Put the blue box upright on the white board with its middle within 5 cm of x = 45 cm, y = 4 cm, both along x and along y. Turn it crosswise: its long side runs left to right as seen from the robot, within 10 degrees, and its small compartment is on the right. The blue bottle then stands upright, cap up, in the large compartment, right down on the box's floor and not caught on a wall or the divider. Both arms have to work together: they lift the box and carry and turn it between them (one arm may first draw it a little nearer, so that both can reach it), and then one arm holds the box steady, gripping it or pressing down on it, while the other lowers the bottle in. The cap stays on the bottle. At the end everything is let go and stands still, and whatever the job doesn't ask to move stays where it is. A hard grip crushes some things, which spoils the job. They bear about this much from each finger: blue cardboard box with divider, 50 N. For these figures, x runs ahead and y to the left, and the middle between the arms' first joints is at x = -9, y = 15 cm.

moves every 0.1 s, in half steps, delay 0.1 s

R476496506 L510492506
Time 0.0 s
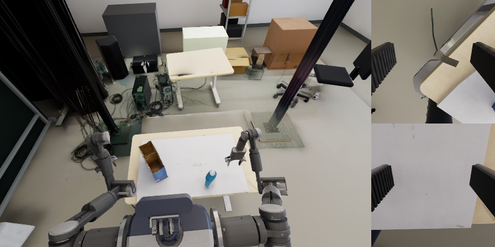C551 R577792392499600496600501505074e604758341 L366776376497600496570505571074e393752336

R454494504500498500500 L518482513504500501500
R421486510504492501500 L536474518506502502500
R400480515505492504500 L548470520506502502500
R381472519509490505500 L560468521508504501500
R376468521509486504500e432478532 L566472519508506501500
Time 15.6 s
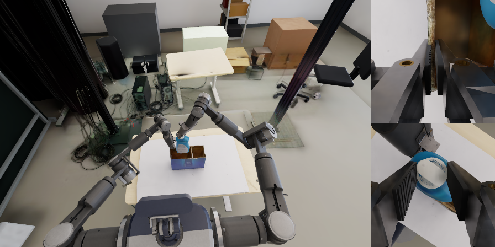C551 R487718405476592530578500563031e575684371 L474775415522598499509497400004e403709356

hold
hold
R498518499
R499534497
R501556498
R501570498
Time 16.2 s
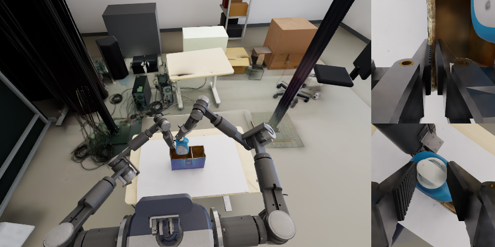C551 R485724404475592531577500564031e576688371 L474775415522598499509497400004e403709356

R501586498
R501598498
R503602499
R503602499e510578491
R503590497e506570490
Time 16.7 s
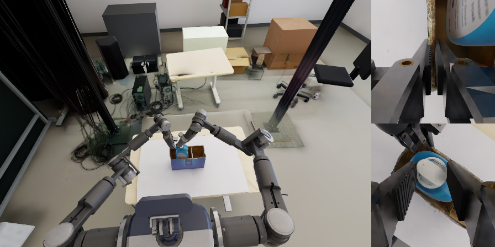C551 R486748405476592531577499563031e579702371 L474775415522598499509497400004e403709356

R500580494
R501558496
R501542498
R501528498
R501520498
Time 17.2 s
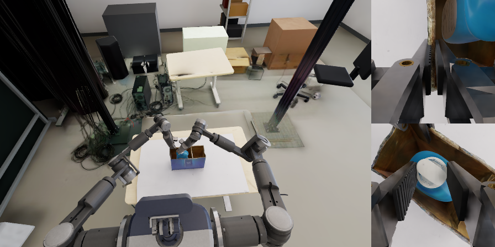C551 R485762404475592530577500563031e581713369 L474775415522598499509497400004e403709356

R500512500
R501508498
hold
hold
hold
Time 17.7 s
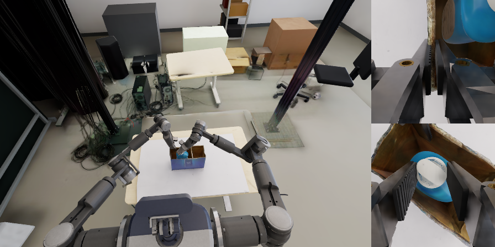C551 R485763404475592530577500564031e581714369 L474775415522598499509497400004e403709356

hold
R500498500500500500531 L500500500500500500525
R500498500500500500531 L500498500500500500525
R503488497500500500528 L496488500500500500519
R507476494500500500510 L496476500
R513452488 L487450499
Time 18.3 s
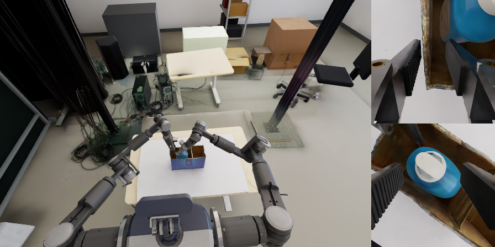C551 R487761403476592530577500564059e582711369 L473773414521598498508496400027e402707357

R518432481 L481428499
R525416480502500501516 L471414497500500500540
R533408476502500501516 L463406490500500500540
R531426482502500501512 L464428488503498499537
R526442488 L466448487503498499518
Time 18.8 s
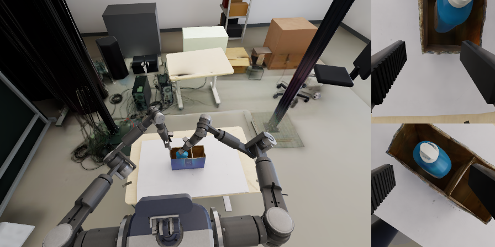C551 R493743397476592530577500564074e584704370 L466754411521598498508496400067e398702358

R514470497 L481474493502500501508
R504490501 L496492500
hold
hold
hold
